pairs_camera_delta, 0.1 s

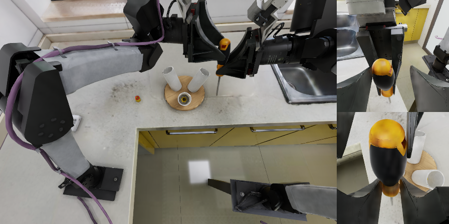R 156 -133 397, -91 -7 41, 29 -81 50, 24. L 134 -162 336, 94 21 -27, -32 83 -47, 55. Camera 555, -5 -41 -91

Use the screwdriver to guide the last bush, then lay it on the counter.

R: position x=+2 y=+0 z=+2 rotation rx=-0.1 ry=+0.4 rz=+0.4 grip=-24 | L: position x=+16 y=+3 z=+13 rotation rx=-1.2 ry=-0.8 rz=-0.6 grip=+1
